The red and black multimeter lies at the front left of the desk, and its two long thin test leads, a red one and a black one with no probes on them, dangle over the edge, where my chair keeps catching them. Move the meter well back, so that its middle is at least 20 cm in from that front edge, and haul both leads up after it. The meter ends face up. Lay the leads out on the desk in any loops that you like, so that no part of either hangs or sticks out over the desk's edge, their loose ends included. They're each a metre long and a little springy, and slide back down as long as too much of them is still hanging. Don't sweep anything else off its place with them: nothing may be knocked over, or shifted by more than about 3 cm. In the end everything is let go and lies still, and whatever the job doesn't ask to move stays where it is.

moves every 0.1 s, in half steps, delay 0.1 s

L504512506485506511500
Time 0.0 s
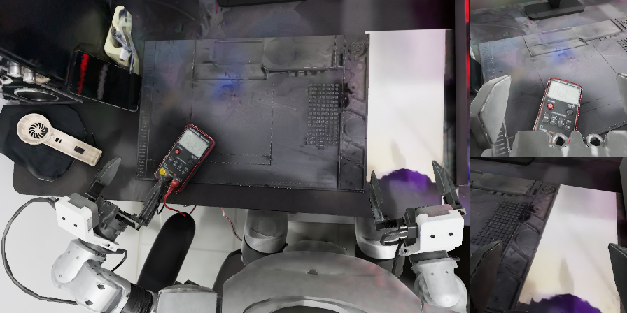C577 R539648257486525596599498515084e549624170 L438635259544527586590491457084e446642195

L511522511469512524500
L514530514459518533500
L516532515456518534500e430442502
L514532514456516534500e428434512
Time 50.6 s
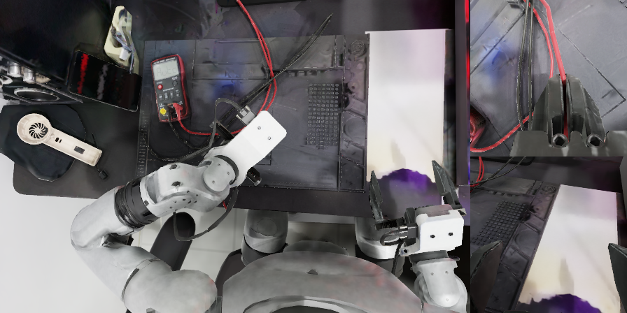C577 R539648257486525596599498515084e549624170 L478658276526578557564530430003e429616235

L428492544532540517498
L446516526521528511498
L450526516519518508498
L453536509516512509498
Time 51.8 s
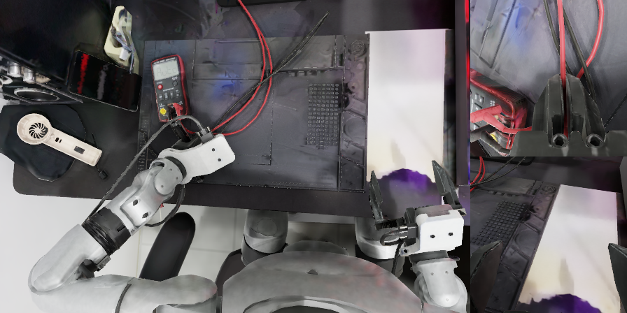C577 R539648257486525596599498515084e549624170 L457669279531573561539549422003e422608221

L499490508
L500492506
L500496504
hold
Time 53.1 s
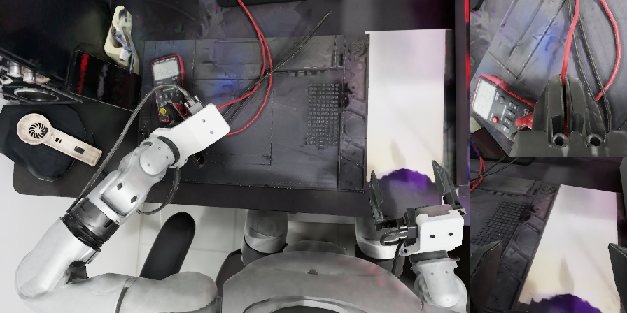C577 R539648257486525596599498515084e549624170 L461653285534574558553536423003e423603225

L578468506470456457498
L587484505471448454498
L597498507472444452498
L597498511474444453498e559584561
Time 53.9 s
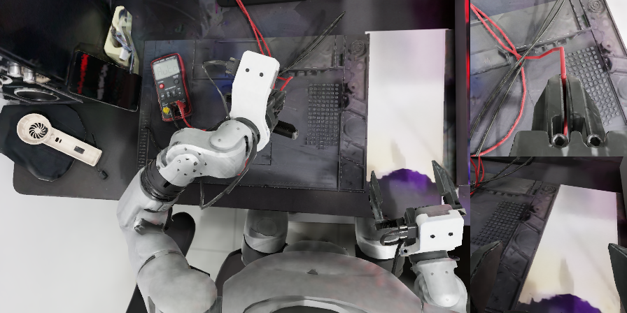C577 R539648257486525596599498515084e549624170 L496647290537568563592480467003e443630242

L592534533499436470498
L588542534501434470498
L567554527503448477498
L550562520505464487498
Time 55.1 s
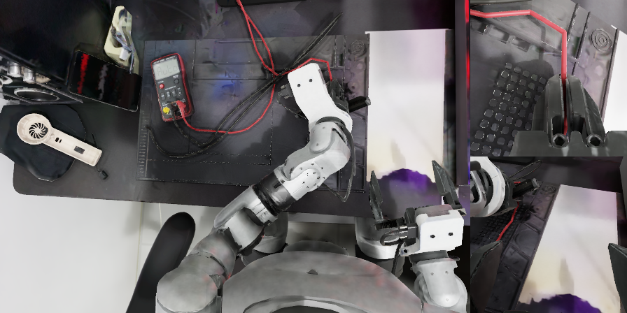C577 R539648257486525596599498515084e549624170 L517671299512561578586454522003e474644235

L517498494
L520494493504506500498
L520494493
L518494492
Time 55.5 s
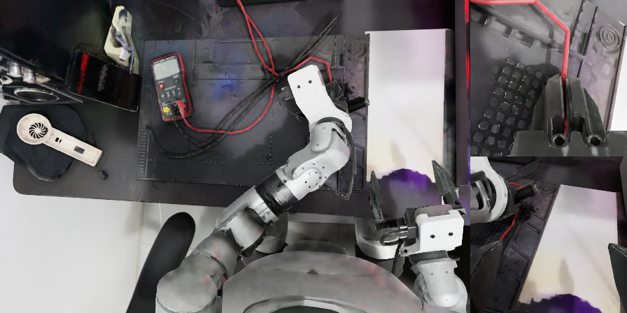C577 R539648257486525596599498515084e549624170 L517673300512561578586454523003e475644235

L516494493
L510494496
L505496498
L504498500
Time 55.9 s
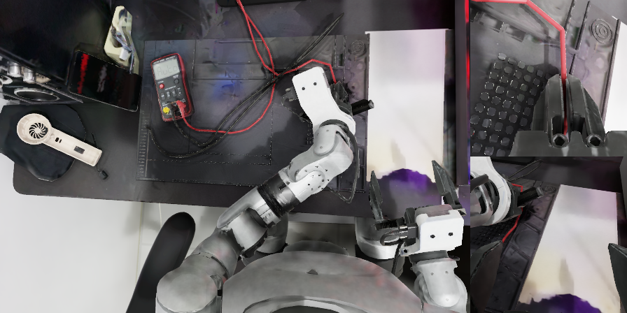C577 R539648257486525596599498515084e549624170 L519672299513560579587454520003e475644235

L502500501
hold
hold
hold
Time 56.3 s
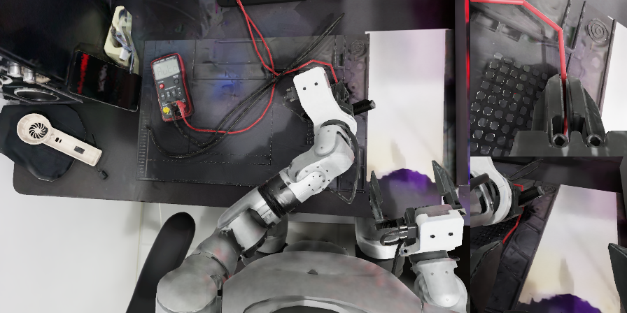C577 R539648257486525596599498515084e549624170 L519672299514560579586454520003e476643235

L519486497498514506498
L540472492498528510498
L551492486496536516498
L549522485495536517498
L531530489495524513498
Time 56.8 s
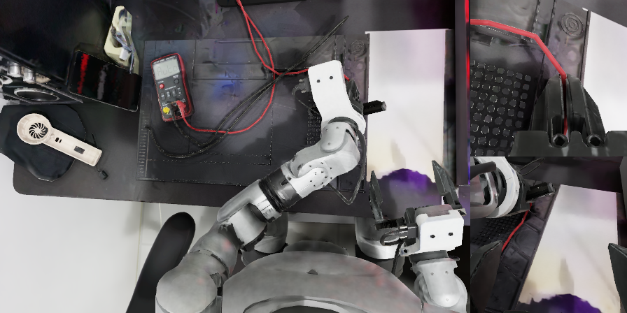C577 R539648257486525596599498515084e549624170 L525669298521561577591459507003e476642238

L518518492496512505498
L509506495
L508500497
L508498497
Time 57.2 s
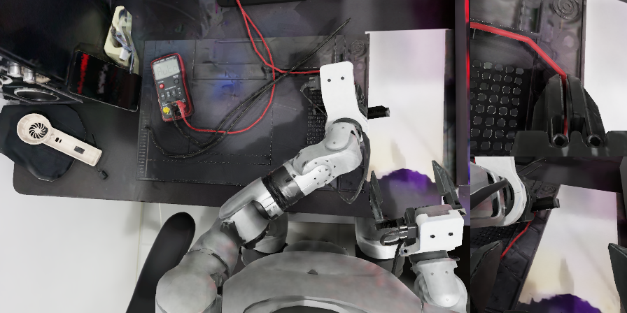C577 R539648257486525596599498515084e549624170 L527673297523563574593464501003e477641239

L507498499
L505500498
hold
hold
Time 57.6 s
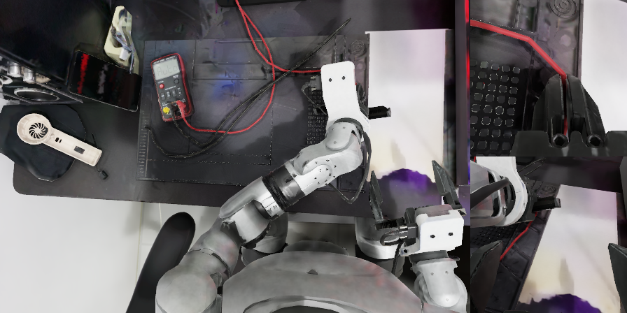C577 R539648257486525596599498515084e549624170 L527672297524563574593463501003e477641239

hold
hold
hold
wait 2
L482456497498506510498
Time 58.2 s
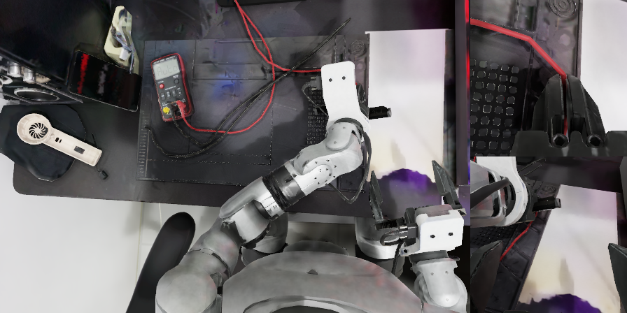C577 R539648257486525596599498515084e549624170 L527672297524563574593463501003e476641239

L463412496495510517498
L449390492497518523498
L440398489498522525498
L430428487505536530498
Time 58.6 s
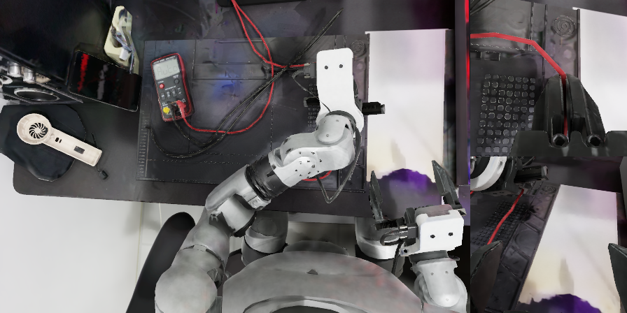C577 R539648257486525596599498515084e549624170 L521660296522567571596474494003e470638244

L424448486509546530498
L420462485513550531498e415476508
L422462484513552531498e419468504
L424460486515552532498
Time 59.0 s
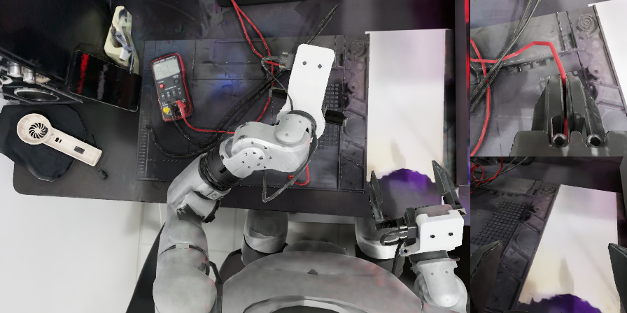C577 R539648257486525596599498515084e549624170 L508651294528568568594494467003e456633247

L421462487515552532498
L418464488513552531498
L416464490512550533498
L407476495511544541498
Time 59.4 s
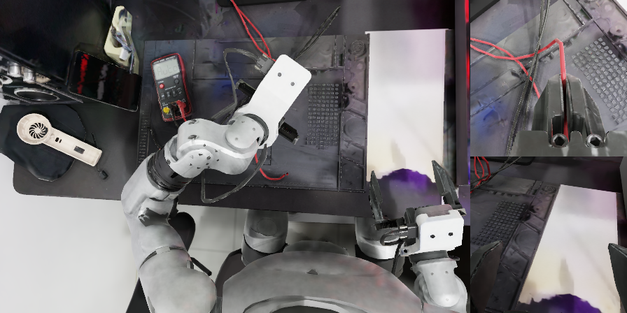C577 R539648257486525596599498515084e549624170 L495647290537570560577513437003e442624246

L399488498511536548498
L398496502510534549498
L393500504511532552498
L398502502509536551498
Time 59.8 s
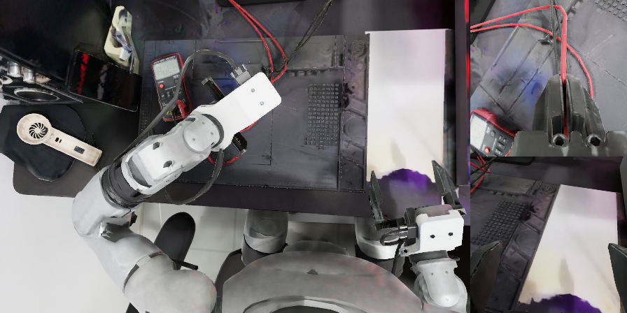C577 R539648257486525596599498515084e549624170 L478646288531579553552533421003e431612241

L400504501509538551498
L430540497512528529498
L457576493514518503498
L486584488509498482498
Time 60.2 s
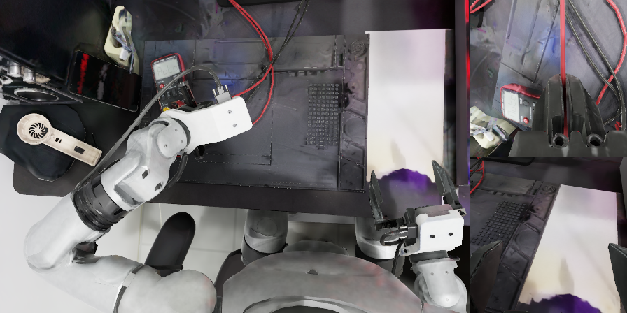C577 R539648257486525596599498515084e549624170 L464652285524584549526543414003e425603232

L488566493510480476498
L493546484501462472498
L495536476493450469497
L493530474489444469497e497526475
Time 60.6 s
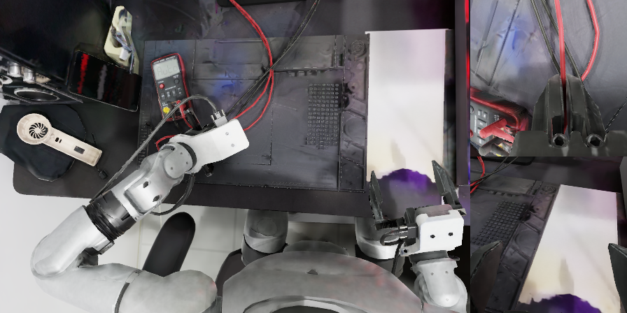C577 R539648257486525596599498515084e549624170 L463667280530580552542538417003e423608227

L496526472487442469497e498530473
L493508491495460481497
L487492510502480494498
L490488515506494500498
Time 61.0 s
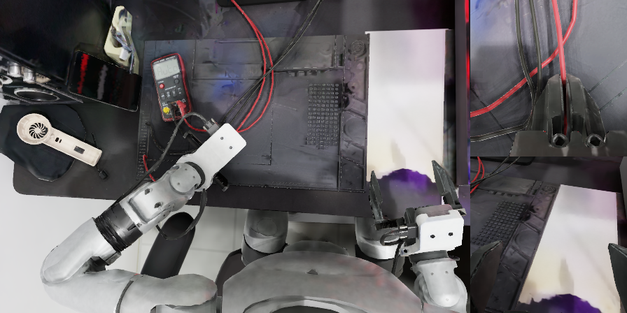C577 R539648257486525596599498515084e549624170 L464672273528581552567522429003e423612223

L488490513506496502498
L488490513506496502498
L488492513506496502498
L490494509
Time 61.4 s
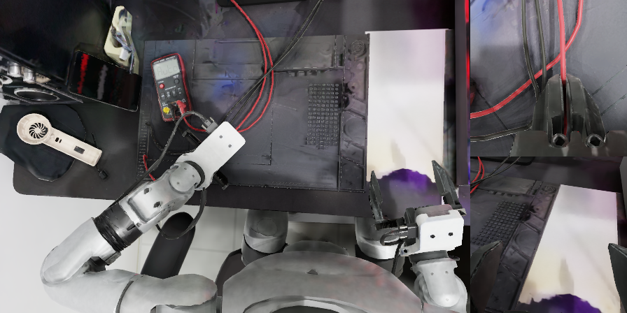C577 R539648257486525596599498515084e549624170 L464672274528580553568523430003e423612223

L493496506
L494498504
L495500502
hold
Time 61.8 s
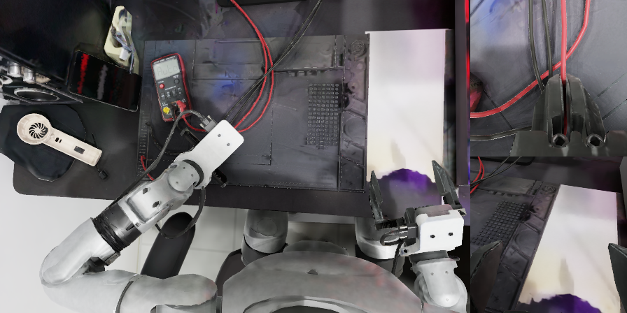C577 R539648257486525596599498515084e549624170 L463671275527579555569524431003e423612223

hold
hold
hold
L501500498500500500528
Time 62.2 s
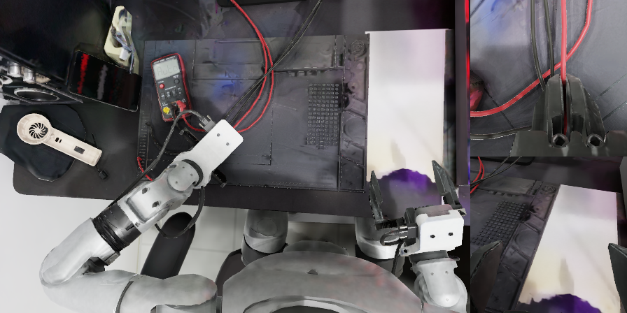C577 R539648257486525596599498515084e549624170 L463671275527579555569524432003e423612223

L501500498500500500528
L500500500500500500519
hold
hold
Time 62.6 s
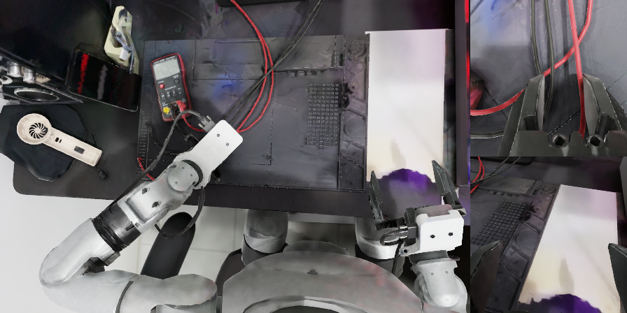C577 R539648257486525596599498515084e549624170 L463671275526580555569524432029e423612223

hold
hold
L499472497500478483500
L497446497503454467500
L495426496504438454500
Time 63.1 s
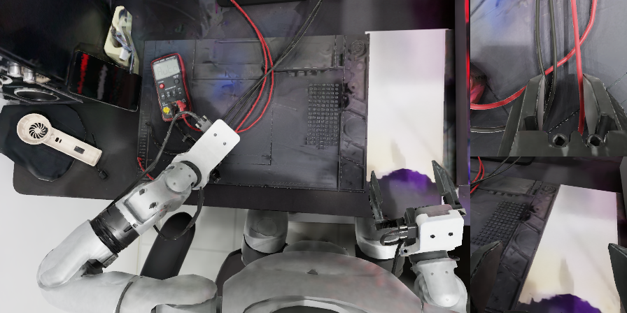C577 R539648257486525596599498515084e549624170 L462669274525579557575521437029e423609222

L497422497505434450500
L490420487513470451511
L479426476520504456511
L470422473535538460521
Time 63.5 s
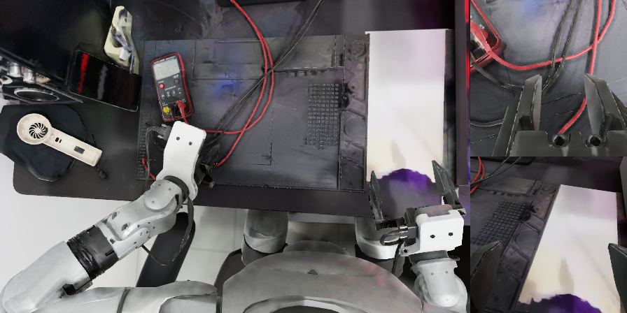C577 R539648257486525596599498515084e549624170 L458658271526572565592502462036e422596218

L463428463543556459516
L445442443540564466523
L435452431535566473516
L427456429534564475523
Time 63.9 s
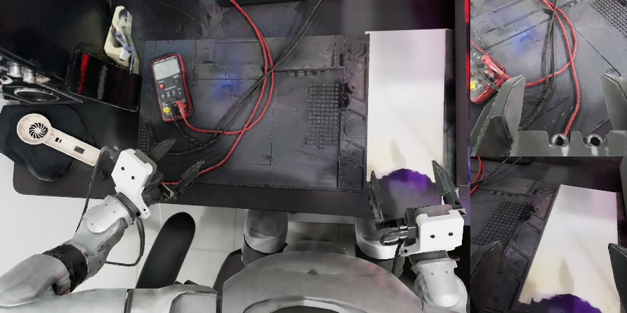C577 R539648257486525596599498515084e549624170 L453645265563545564574492433064e425587218

L424456432533562477515
L443474455522536489508
L465490479510514497500
L485496494
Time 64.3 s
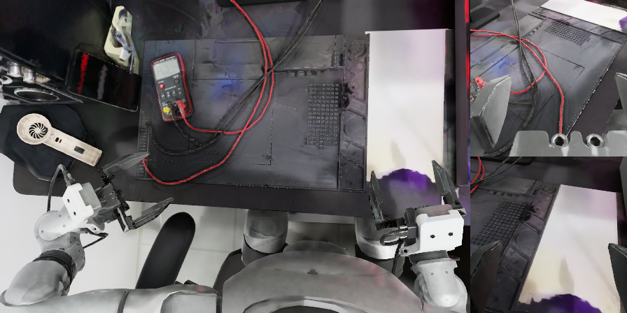C577 R539648257486525596599498515084e549624170 L444639256585524546548497412082e422597215

L490498503
L493500501
L493502501
L493508495495496502500
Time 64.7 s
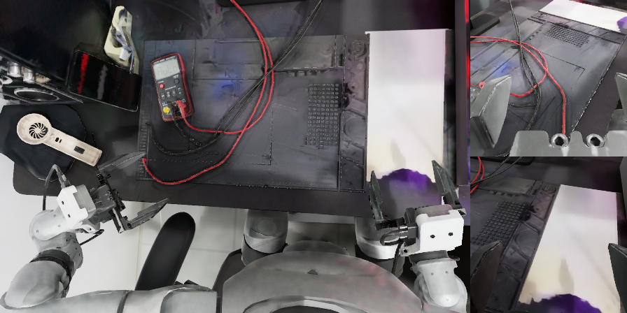C577 R539648257486525596599498515084e549624170 L443637256586522545547500412082e422597215

L495506496
L497504497
hold
hold
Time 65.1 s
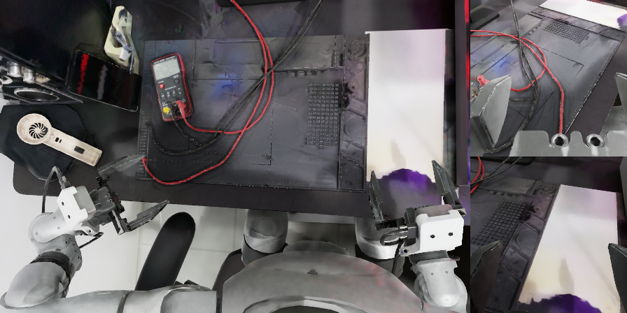C577 R539648257486525596599498515084e549624170 L442638255586524546548497412082e422597215

hold
hold
hold
hold
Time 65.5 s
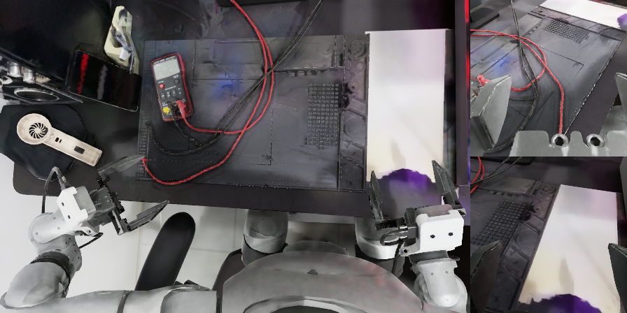C577 R539648257486525596599498515084e549624170 L442638255585524546548498412082e422597215

hold
hold
hold
hold
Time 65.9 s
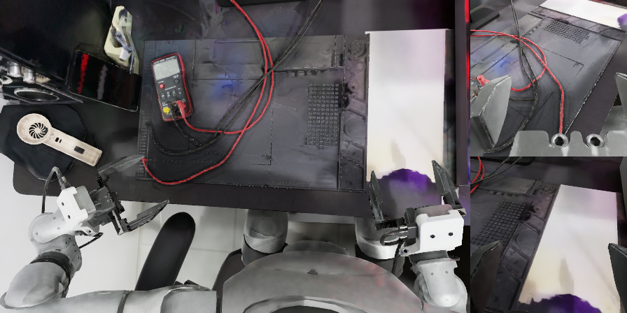C577 R539648257486525596599498515084e549624170 L442638255585524546548498412082e422597215

hold
hold
hold
hold
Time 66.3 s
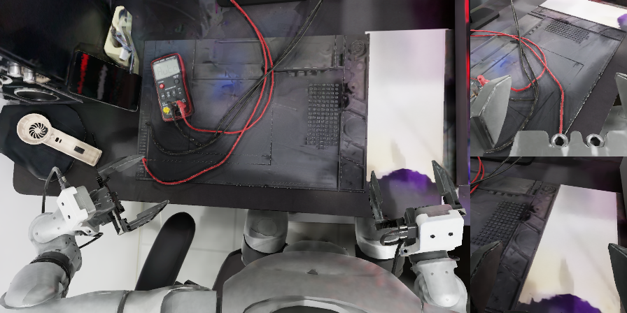C577 R539648257486525596599498515084e549624170 L442638255585524546548498412082e422597215

hold
hold
hold
hold
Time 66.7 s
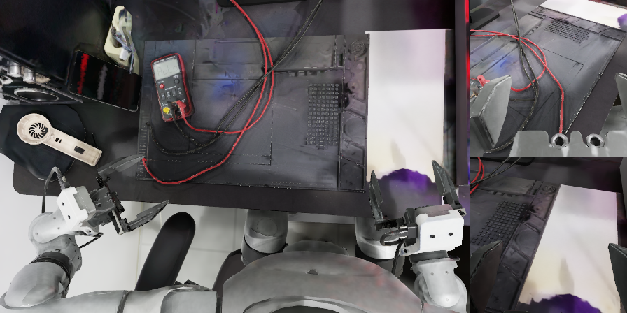C577 R539648257486525596599498515084e549624170 L442638255585524546548498412082e422597215

hold
hold
hold
hold
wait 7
done
